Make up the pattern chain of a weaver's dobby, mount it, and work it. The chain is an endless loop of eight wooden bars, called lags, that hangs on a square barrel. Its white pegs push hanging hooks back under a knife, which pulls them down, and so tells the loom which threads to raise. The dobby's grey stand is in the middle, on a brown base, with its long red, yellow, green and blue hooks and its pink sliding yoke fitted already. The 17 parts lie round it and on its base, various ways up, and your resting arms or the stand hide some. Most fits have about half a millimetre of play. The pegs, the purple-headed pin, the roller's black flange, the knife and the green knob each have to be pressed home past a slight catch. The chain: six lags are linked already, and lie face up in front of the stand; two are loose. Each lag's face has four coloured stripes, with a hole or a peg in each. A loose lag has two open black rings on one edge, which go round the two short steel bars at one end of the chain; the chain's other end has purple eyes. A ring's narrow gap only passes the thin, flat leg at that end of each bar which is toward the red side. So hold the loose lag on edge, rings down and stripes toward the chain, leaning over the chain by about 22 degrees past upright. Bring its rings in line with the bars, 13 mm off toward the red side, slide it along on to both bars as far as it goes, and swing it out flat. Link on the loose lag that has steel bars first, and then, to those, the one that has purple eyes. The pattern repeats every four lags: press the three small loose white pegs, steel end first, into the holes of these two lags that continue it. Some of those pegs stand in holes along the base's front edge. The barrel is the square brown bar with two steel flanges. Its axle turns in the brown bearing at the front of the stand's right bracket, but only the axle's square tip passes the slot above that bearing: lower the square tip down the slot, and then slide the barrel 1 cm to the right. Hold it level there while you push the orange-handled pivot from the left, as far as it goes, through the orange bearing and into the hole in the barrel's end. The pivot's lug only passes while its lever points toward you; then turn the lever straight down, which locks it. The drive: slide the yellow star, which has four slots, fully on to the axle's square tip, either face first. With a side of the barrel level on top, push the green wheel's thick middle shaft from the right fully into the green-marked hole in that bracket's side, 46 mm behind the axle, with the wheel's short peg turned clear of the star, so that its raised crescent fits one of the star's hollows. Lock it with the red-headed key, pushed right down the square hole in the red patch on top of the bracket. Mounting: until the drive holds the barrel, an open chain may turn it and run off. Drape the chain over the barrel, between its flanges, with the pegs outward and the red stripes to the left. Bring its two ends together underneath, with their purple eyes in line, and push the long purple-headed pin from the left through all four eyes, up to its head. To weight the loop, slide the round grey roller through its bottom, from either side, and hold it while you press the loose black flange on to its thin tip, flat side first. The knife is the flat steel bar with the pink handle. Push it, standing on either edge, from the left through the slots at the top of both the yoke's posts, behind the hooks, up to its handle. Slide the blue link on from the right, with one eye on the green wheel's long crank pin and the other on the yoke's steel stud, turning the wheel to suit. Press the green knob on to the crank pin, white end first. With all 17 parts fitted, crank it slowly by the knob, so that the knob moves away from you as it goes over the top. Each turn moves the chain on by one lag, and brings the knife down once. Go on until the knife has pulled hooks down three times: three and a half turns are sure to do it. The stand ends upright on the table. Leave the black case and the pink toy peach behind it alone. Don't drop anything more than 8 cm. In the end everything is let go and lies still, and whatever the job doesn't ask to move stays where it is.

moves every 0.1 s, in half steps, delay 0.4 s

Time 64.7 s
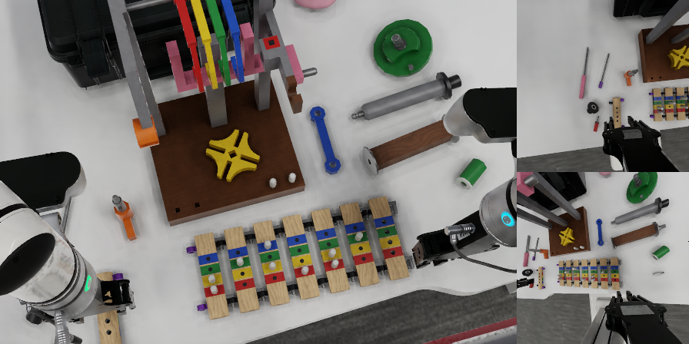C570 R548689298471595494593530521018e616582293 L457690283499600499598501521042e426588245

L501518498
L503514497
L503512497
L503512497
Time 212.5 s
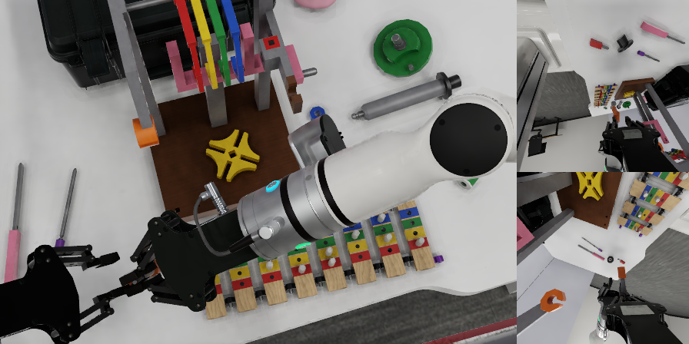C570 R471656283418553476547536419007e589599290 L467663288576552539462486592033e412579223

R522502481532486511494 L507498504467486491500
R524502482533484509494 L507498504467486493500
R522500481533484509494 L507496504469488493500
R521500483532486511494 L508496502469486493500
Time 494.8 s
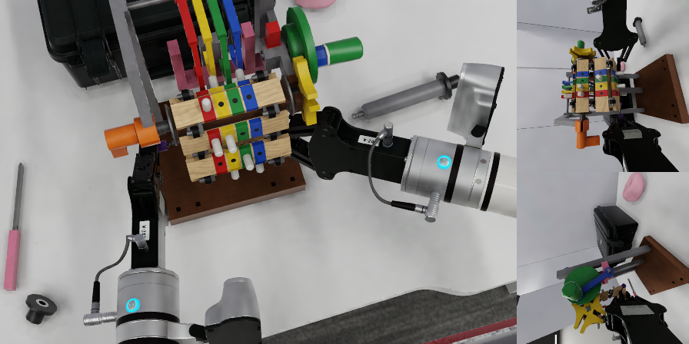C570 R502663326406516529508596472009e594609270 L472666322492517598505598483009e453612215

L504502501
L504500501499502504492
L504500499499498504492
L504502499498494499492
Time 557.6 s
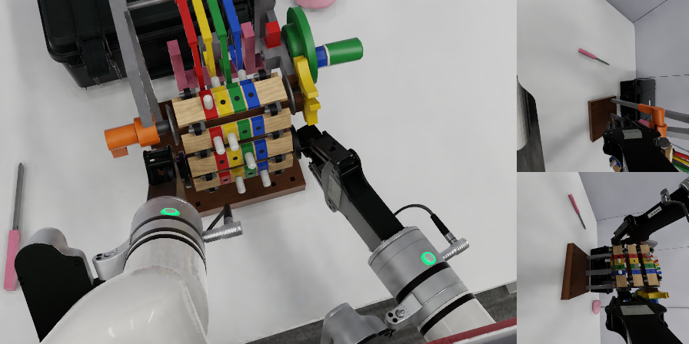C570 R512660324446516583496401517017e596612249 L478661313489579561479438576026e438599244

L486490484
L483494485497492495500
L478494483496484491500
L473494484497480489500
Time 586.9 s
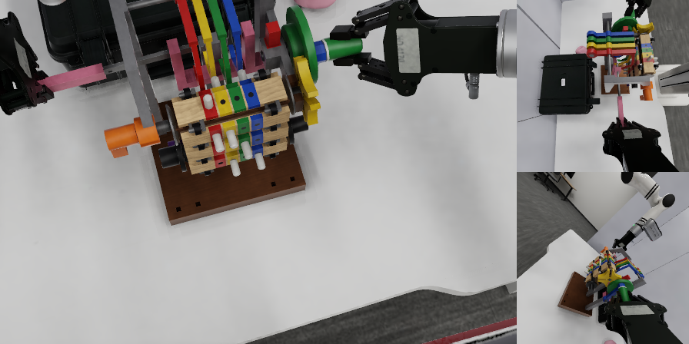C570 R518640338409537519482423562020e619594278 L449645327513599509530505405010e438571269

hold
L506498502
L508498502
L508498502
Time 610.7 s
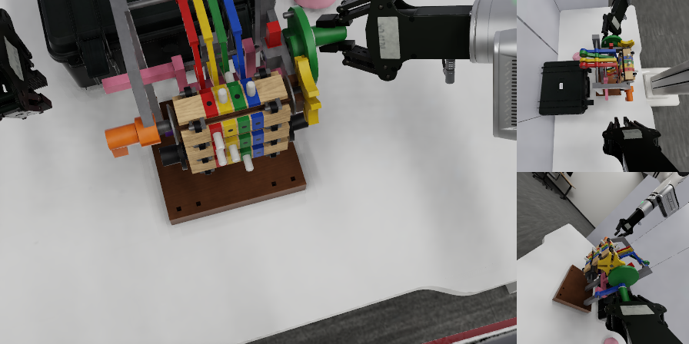C570 R516649346409536520483423562020e608597284 L452634321515599507529502404018e434570267

R505500483
R505498483
R504494485
R504492485
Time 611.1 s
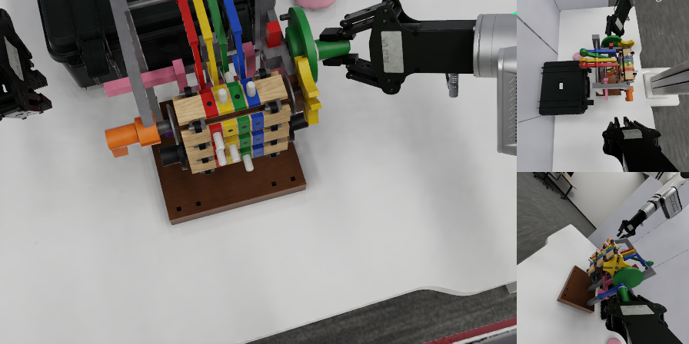C570 R517650343409536520483423562020e610598281 L452634321515599507529502404018e434570267

R504490487
R504488487
R503486490
R502484492
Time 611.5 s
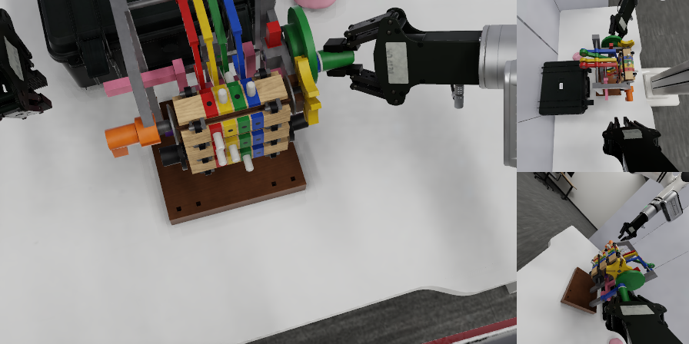C570 R518649340409537520482423562020e613598279 L452634321515599507529502404018e434570267

R502482494
R501480496
R500478500
R498476501
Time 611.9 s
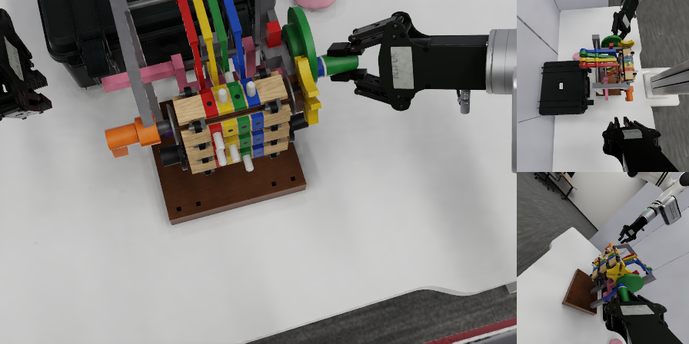C570 R518647338409537519482423562020e615597277 L452634321515599507529502404018e434570267

R496476505
R498476508
R497478512
R494478513
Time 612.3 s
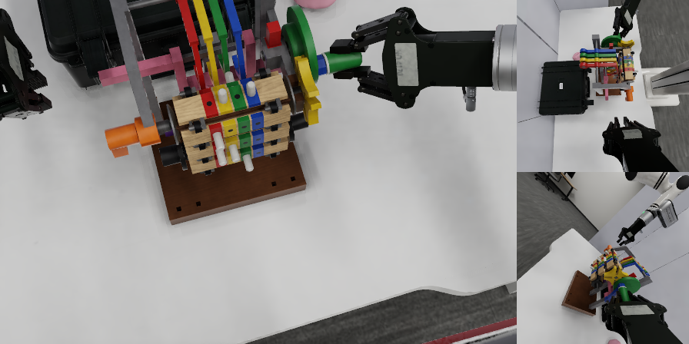C570 R519644337409537519482424562020e618595277 L452634321515599507529502404018e434570267

R494480513
R494482515
R496486515
R496488515
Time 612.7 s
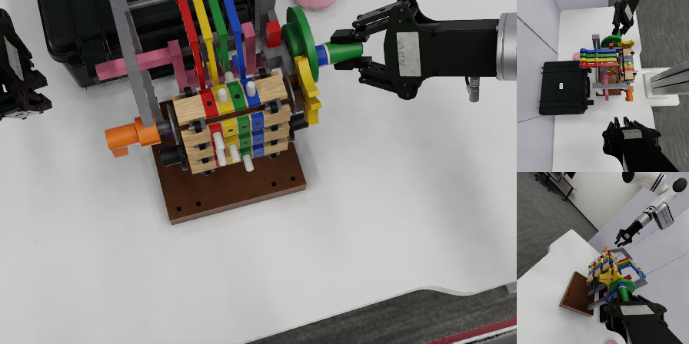C570 R518641338409537519482424562020e619594278 L452634321515599507529502404018e434570267

R494492515
R493494517
R493496517
R494498515
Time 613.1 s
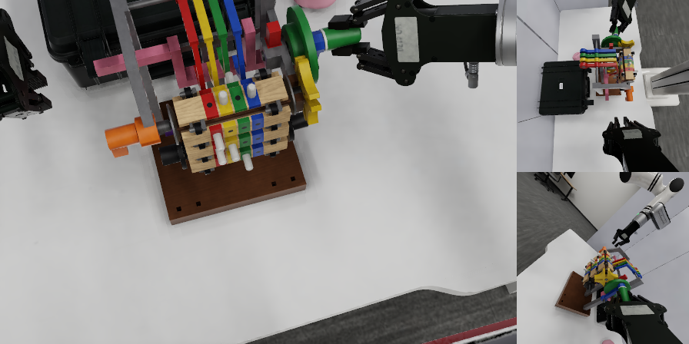C570 R518639340409537519482424562020e619593280 L452634321515599507529502404018e434570267

R494502515
R494504515
R496506515
R496508515
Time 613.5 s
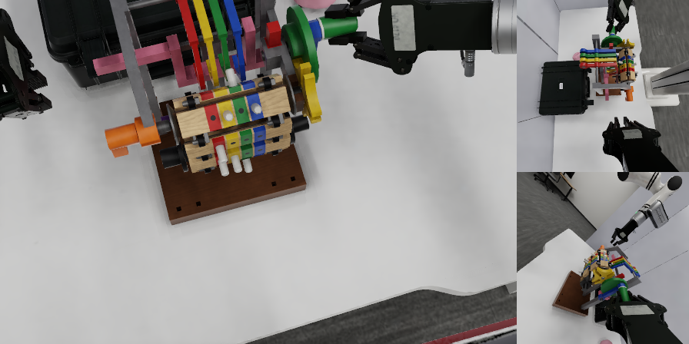C570 R517638343409537519482424562020e617592282 L452634321515599507529502404018e434570267

R494510513
R495512511
R495512509
R496512507
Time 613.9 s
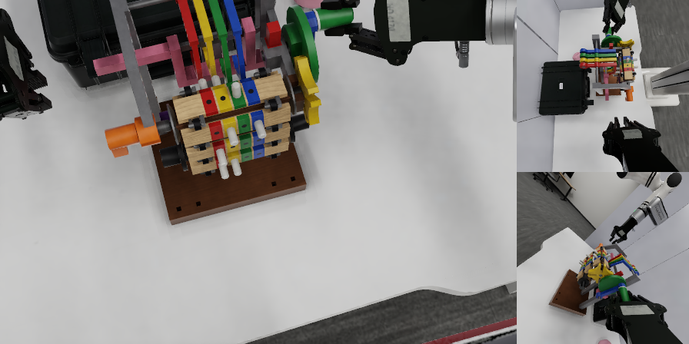C570 R516639345409536519482423562020e615593284 L452634321515599507529502404018e434570267

R497508503
R497508503
R497510503
R498510501
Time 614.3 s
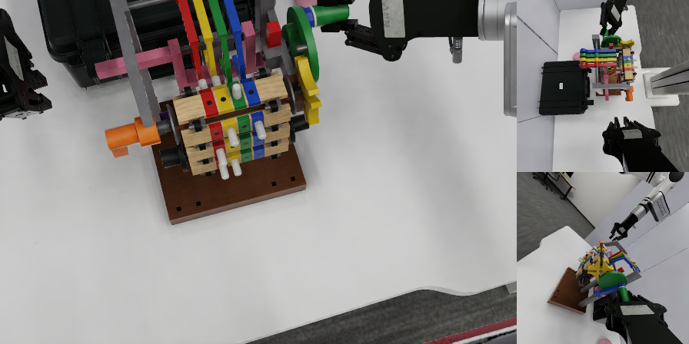C570 R516641348409537519482423562020e612593286 L452634321515599507529502404018e434570267

R500508500
R500508500
R498510499
R498508499
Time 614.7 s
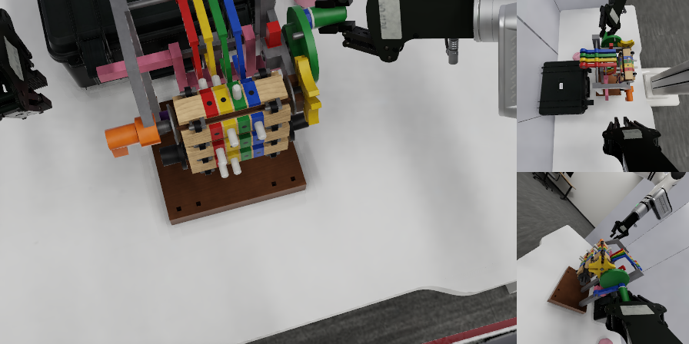C570 R515643348409537519482423562020e610594286 L452634321515599507529502404018e434570267

R498508499
R501506498
R501508498
R501508498
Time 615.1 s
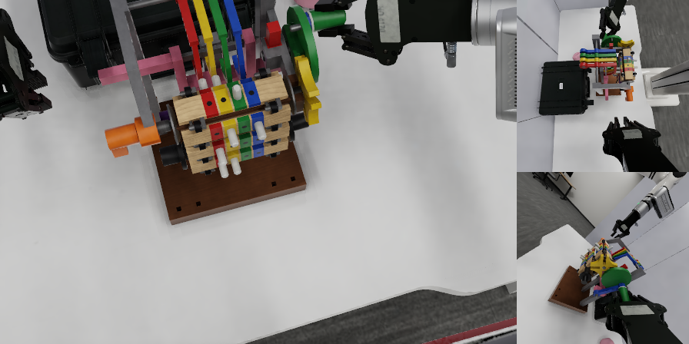C570 R515645348409536519483423562020e609595286 L452634321515599507529502404018e434570267

R501508498
R501506498
R501506498
R501508496
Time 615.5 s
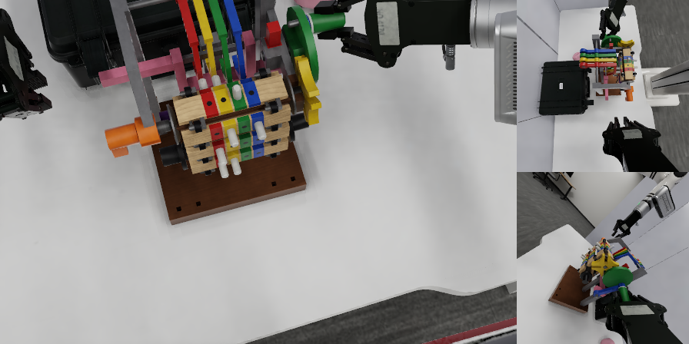C570 R515646348409536519483423562020e609595286 L452634321515599507529502404018e434570267

R502510494
R502512494
R502512494
R502510494
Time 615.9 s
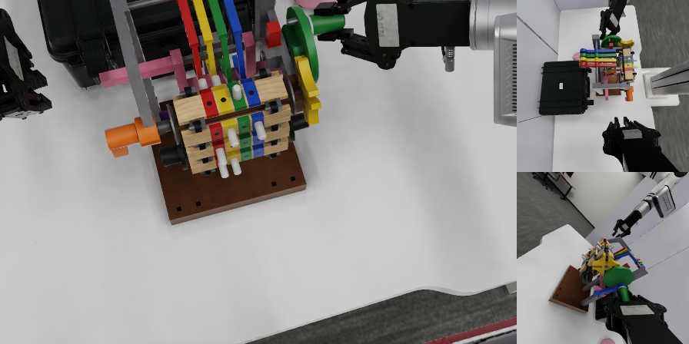C570 R515646348409536519483423562020e608595286 L452634321515599507529502404018e434570267

R501508496
R501506496
R501506496
R501506496
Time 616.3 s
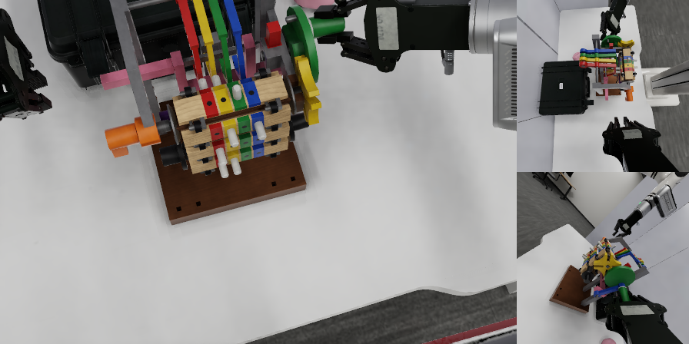C570 R515647348409536520483423562020e608596286 L452634321515599507529502404018e434570267

R501506496
R501506496
R501506496
R501506496
R501504498
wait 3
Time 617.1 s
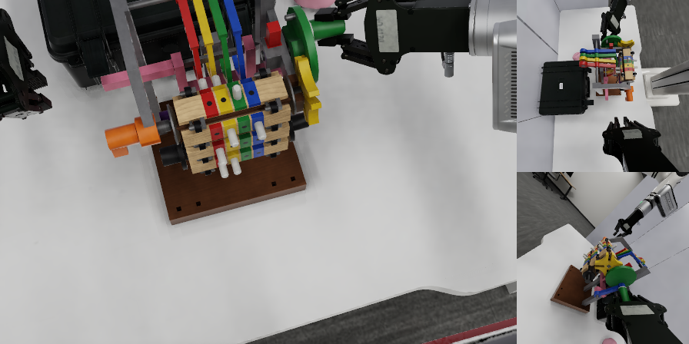C570 R515647347409536520483423562020e608596285 L452634321515599507529502404018e434570267

R502506494
R503510490
R504510487
R504508487
R504506485
R504504487
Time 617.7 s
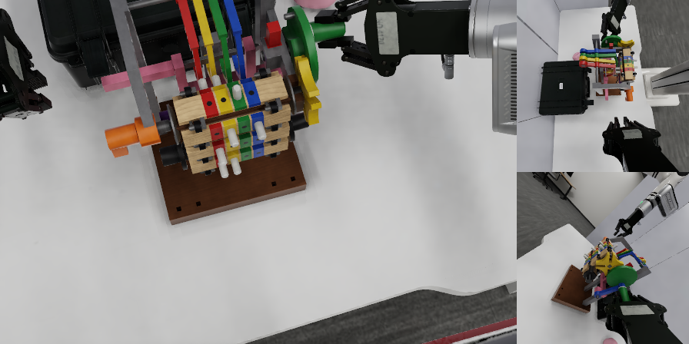C570 R516648347409536520483423562020e608596285 L452634321515599507529502404018e434570267

R504502485
R504500485
R504498485
R506496487
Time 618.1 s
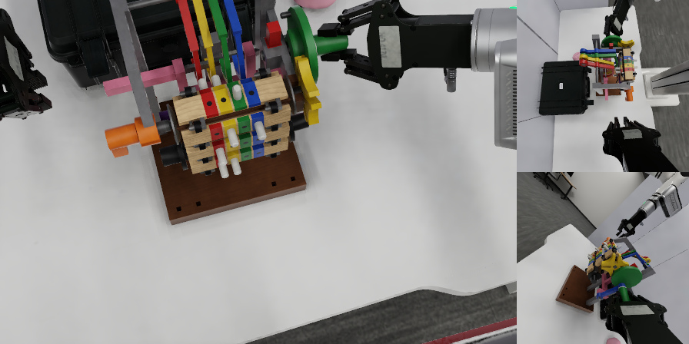C570 R516650344409537520482423562020e609597283 L452634321515599507529502404018e434570267

R506492487
R504490487
R504488487
R503488488
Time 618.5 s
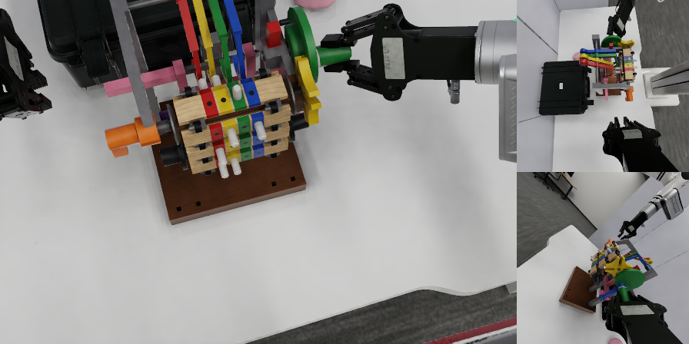C570 R517650341409537520482423562020e611598280 L452634321515599507529502404018e434570267

R503484490
R503482490
R502480492
R501480496
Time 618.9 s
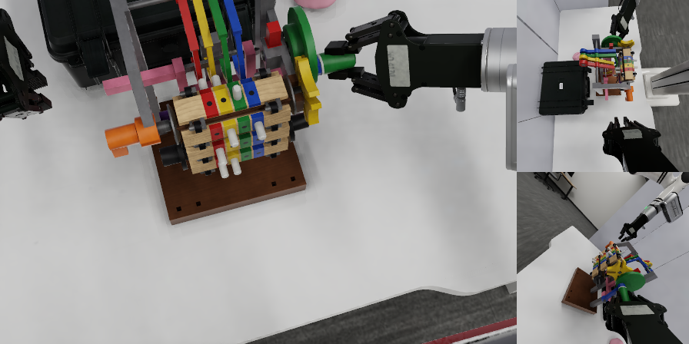C570 R518649339409537520482423562020e614597278 L452634321515599507529502404018e434570267

R500478500
R499474502
R499472504
R498472506
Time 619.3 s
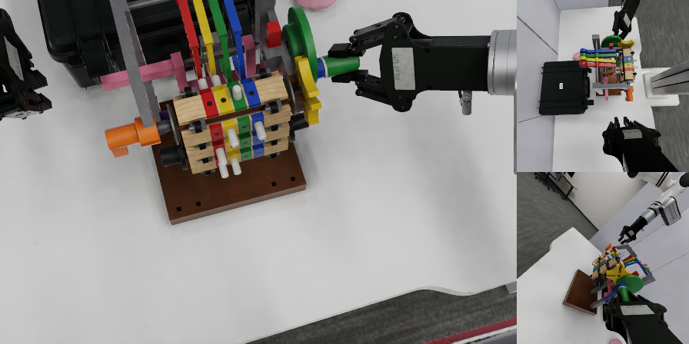C570 R519647337409537519482424562020e616596277 L452634321515599507529502404018e434570267

R497474510
R495474511
R494474513
R493476517
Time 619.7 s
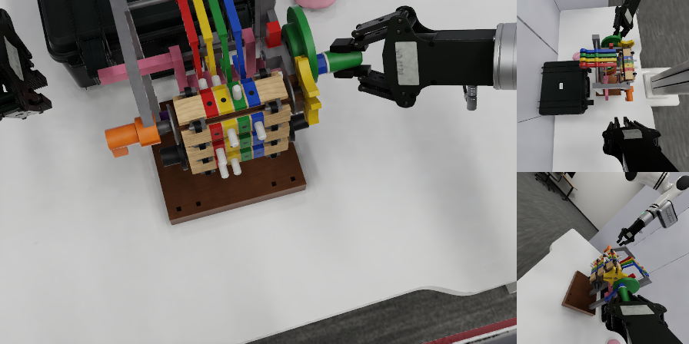C570 R519643337409537519482424562020e618595277 L452634321515599507529502404018e434570267

R493478517
R495480519
R494482521
R493482525
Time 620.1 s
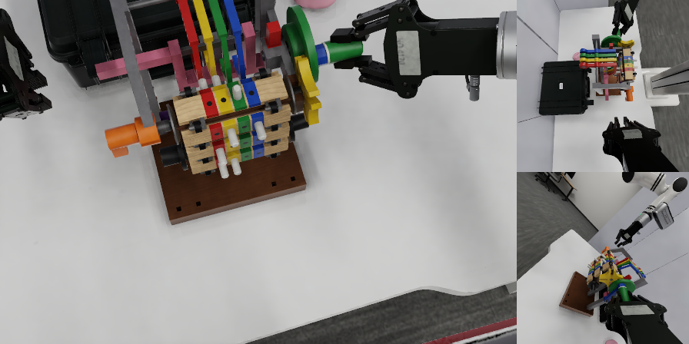C570 R518641338409538519481424562020e619593278 L452634321515599507529502404018e434570267

R493484525
R493488523
R494494521
R495498519
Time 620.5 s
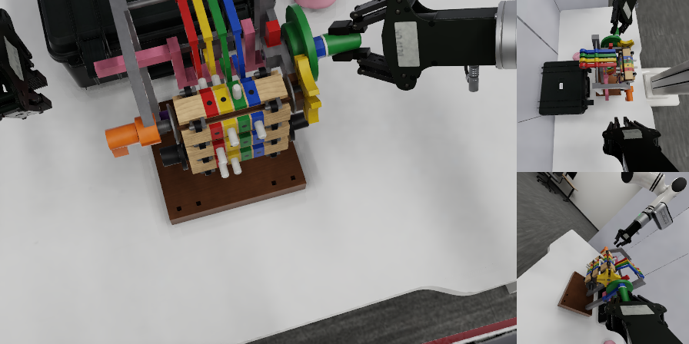C570 R518639339409538518481424562020e619592280 L452634321515599507529502404018e434570267

R495502519
R495504517
R495506517
R496508515
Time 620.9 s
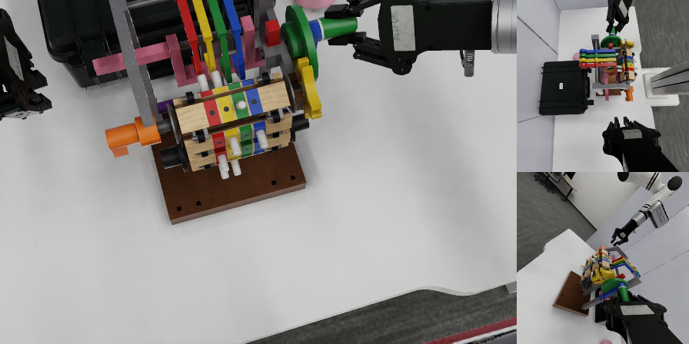C570 R517638343409537519482424562020e617592282 L452634321515599507529502404018e434570267

R496510513
R495510509
R496510507
R496510505
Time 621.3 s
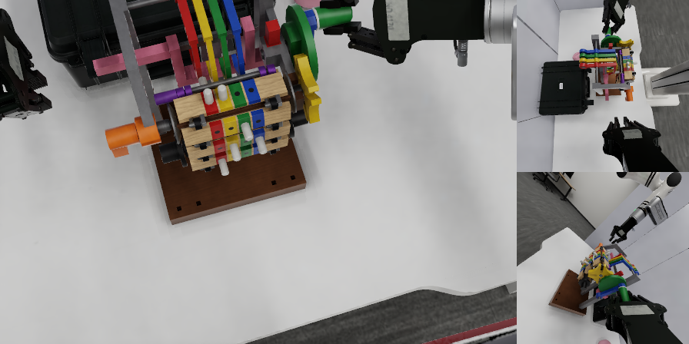C570 R516639346409536519483423562020e614593284 L452634321515599507529502404018e434570267

R497506503
R498506501
R498508501
R498506501
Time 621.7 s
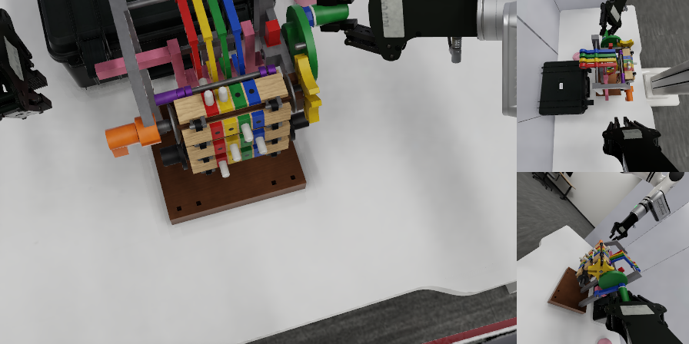C570 R516642348409537520483423562020e612593286 L452634321515599507529502404018e434570267

R498504499
R498504499
R498504499
R498504499
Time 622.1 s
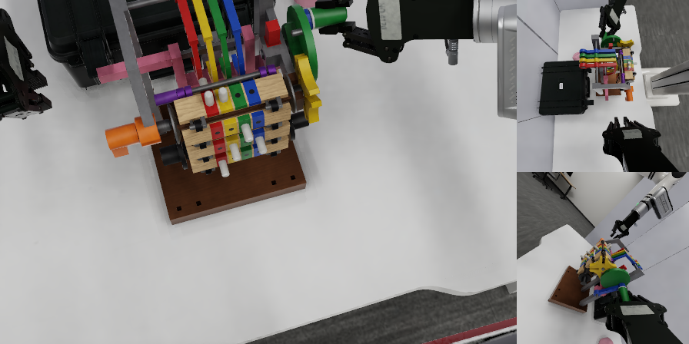C570 R515644348409537520482423562020e610594286 L452634321515599507529502404018e434570267

R498502499
R498500499
R498500499
R498500499
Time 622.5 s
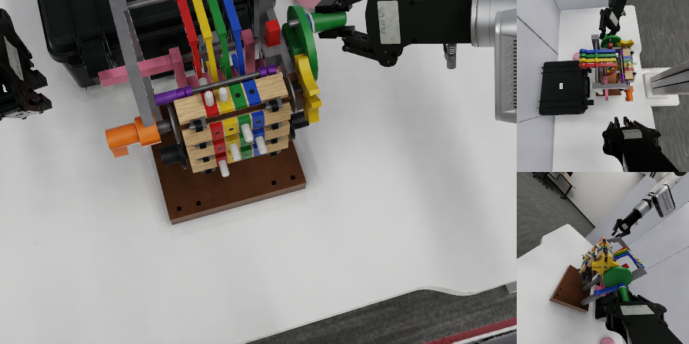C570 R515645348409537520482423562020e609595286 L452634321515599507529502404018e434570267

R498500499
hold
R498498499
R501500498
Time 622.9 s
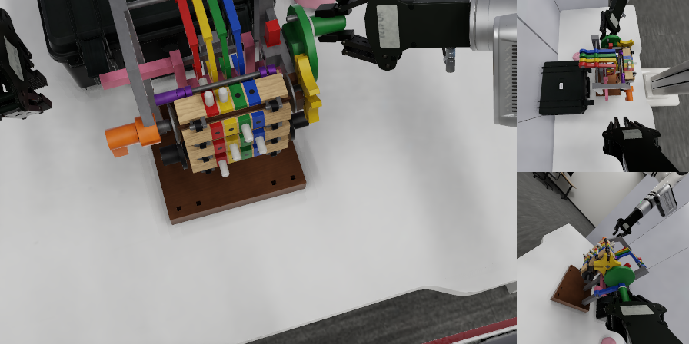C570 R516647348409537519482423562020e608595286 L452634321515599507529502404018e434570267

R501500498
R501500498
R501500498
hold
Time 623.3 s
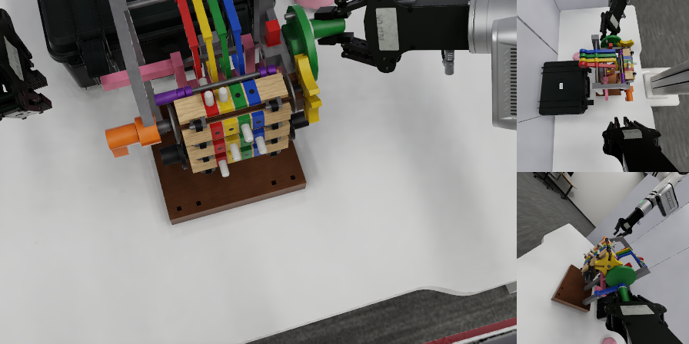C570 R515647348409537519482423562020e608596286 L452634321515599507529502404018e434570267

hold
hold
hold
R501502496
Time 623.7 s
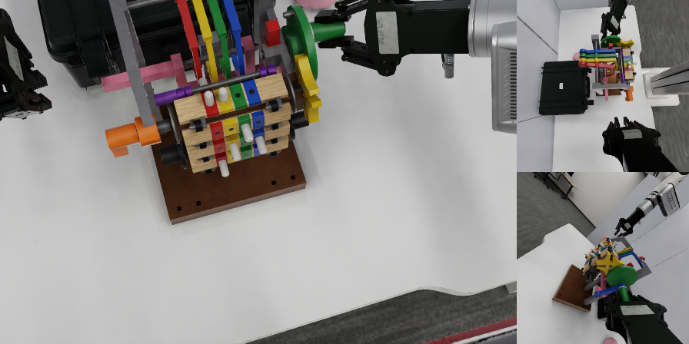C570 R516648347409537519482423562020e608596285 L452634321515599507529502404018e434570267

R502506492
R503508488
R504508487
R502508486
R502506486
R504502485
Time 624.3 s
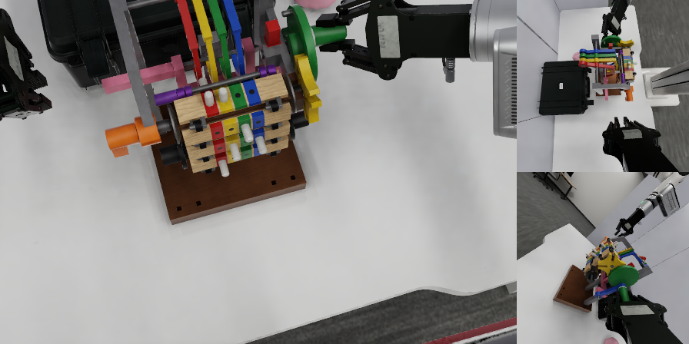C570 R516649346409536520483423562020e608596284 L452634321515599507529502404018e434570267

R504500485
R506498485
R506496487
R504494487
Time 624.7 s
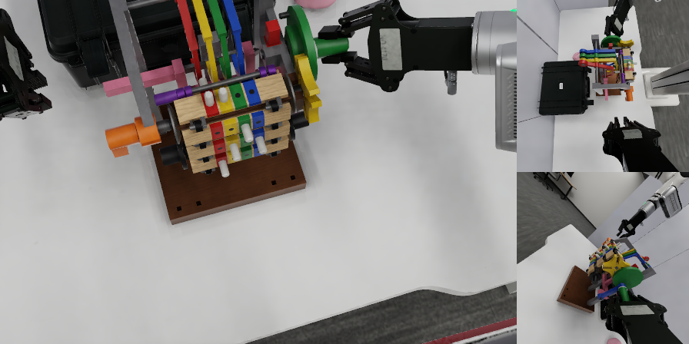C570 R517650343409536519483423562020e610597282 L452634321515599507529502404018e434570267

R504492487
R504490487
R503488488
R503486490
